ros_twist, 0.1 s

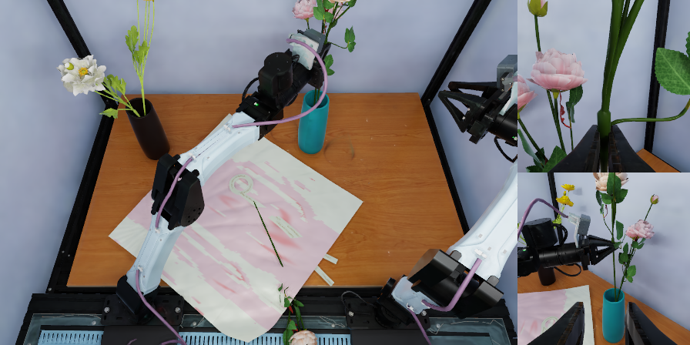R 291 -336 494, 73 68 -9, 68 -73 -1, 26. L 526 -142 404, 76 -64 14, -64 -77 -1, 4. Camera -173 -5 959, 53 2 -85, 2 -100 -2

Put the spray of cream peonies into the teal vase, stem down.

right_twist: {linear: {x: 0.000, y: 0.000, z: 0.000}, angular: {x: 0.00, y: 0.00, z: 0.00}}
right_gripper: {position: 0.026}
left_twist: {linear: {x: 0.042, y: -0.053, z: -0.171}, angular: {x: 0.28, y: 0.20, z: -0.01}}
left_gripper: {position: 0.000}
